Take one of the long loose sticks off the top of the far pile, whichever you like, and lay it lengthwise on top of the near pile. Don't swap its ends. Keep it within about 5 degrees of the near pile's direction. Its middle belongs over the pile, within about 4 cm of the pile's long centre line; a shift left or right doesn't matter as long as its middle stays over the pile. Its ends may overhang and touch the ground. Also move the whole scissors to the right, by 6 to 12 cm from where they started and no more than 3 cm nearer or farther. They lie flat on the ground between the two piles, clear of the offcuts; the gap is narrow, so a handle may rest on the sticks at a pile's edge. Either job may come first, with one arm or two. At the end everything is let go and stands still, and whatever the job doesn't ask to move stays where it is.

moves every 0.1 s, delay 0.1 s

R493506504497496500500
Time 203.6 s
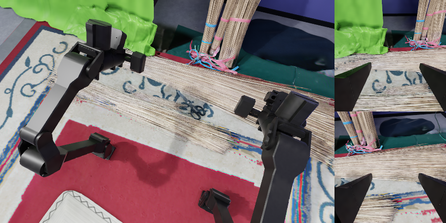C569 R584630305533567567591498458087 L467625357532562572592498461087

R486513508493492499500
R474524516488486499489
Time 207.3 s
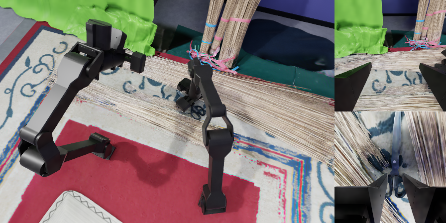C569 R532691334500600496574503568027 L467625357532562571592498461086

R499503501
R499504501
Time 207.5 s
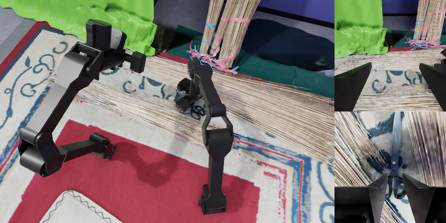C569 R532692335500600496573502568027 L467625357532562571592498461086

R499504502
R500505501
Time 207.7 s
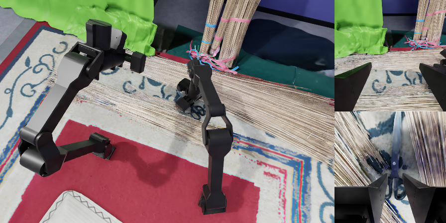C569 R532693335500600496573502568027 L467625357532562571592498461086

R500504501
R500503501
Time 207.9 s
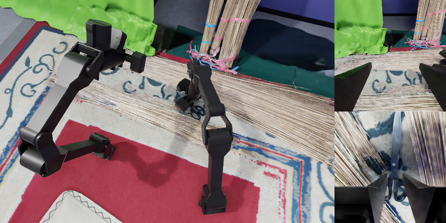C569 R532693335500600496573502568027 L467625357532562571592498461086

R499504501500499500500
R499504501
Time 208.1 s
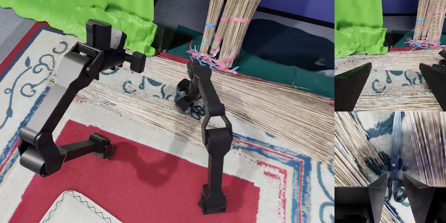C569 R532694335500600496573502568027 L467625357532562571592498461086

R500506500
R500505501
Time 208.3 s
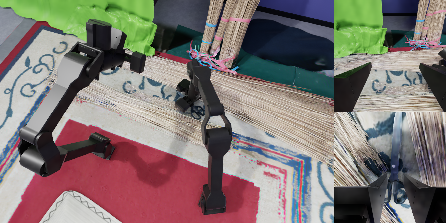C569 R532695335500600496573502569027 L467625357532562571592498461086

R500505500
R500504500
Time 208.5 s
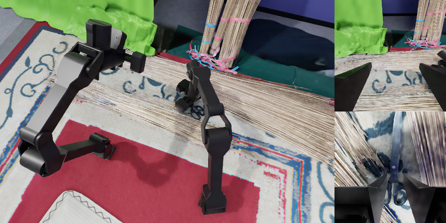C569 R532696335500600496573502569027 L467625357532562571592498461086

R500505500
R500504500
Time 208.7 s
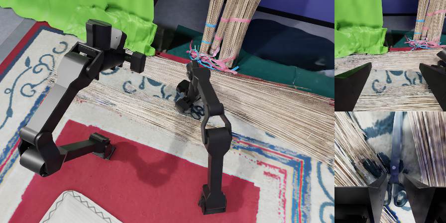C569 R532696335500600496573502569027 L467625357532562571592498461086

R500505500
R499504500
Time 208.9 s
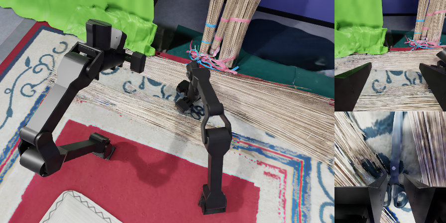C569 R532697335500600496573502569027 L467625357532562571592498461086

R500504499
R500504500
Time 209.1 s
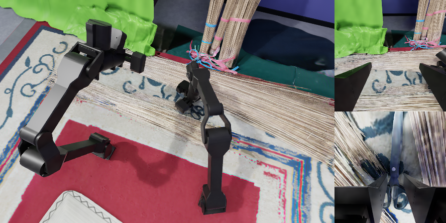C569 R532698335500600496573502569027 L467625357532562571592498461086

R500504500
R500503500
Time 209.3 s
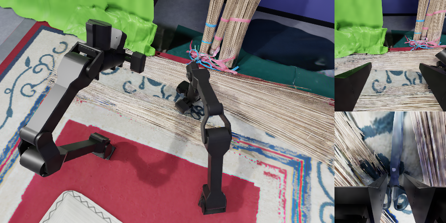C569 R532699335500600496573502569027 L467625357532562571592498461086

R500504500
R500503500
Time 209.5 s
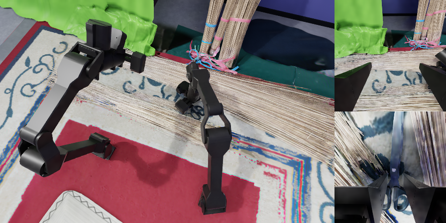C569 R532699335500600497573502569027 L467625357532562571592498461086

R500500500
hold
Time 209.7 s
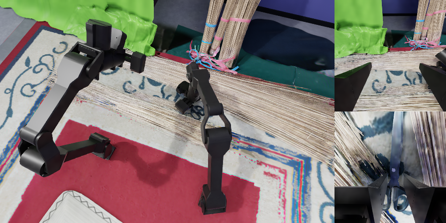C569 R532699335500600497573502569027 L467625357532562571592498461086

hold
hold
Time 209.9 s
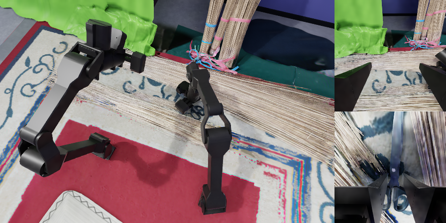C569 R532699335500600497573502569027 L467625357532562571592498461086

R500501500500500500473
R500501500500500500473
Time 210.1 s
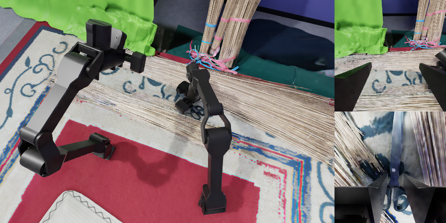C569 R532699336500600497573502569018 L467625357532562571592498461086

R499500499500500500483
R500501500500500500484
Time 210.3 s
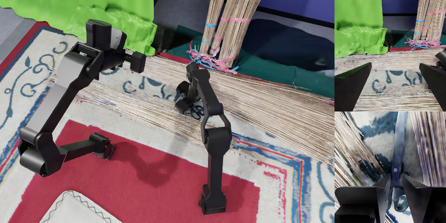C569 R532699335500600497573502569017 L467625357532562571592498461086

R500501500500500500484
R500490500
